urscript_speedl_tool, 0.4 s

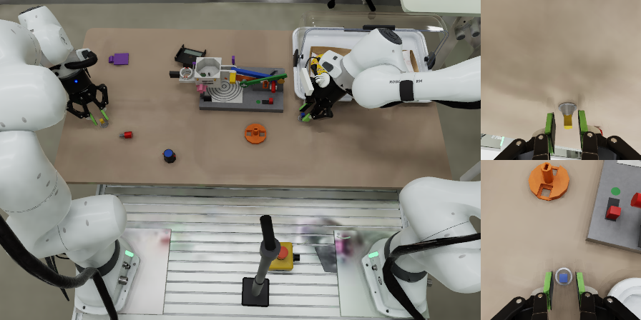R 201 1023 628, -49 87 -11, -22 0 98, 33. L -444 1023 610, 28 87 -41, 81 1 58, 33. Camera 1051, 0 91 42, 100 0 0

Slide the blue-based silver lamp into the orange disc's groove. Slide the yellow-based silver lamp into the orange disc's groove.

speedl(in_tool([0.000, 0.000, 0.000, -0.01, 0.00, 0.01]), a=5) # right
rq_move(255) # right
speedl(in_tool([0.001, 0.004, -0.001, 0.01, 0.00, 0.02]), a=5) # left
rq_move(255) # left
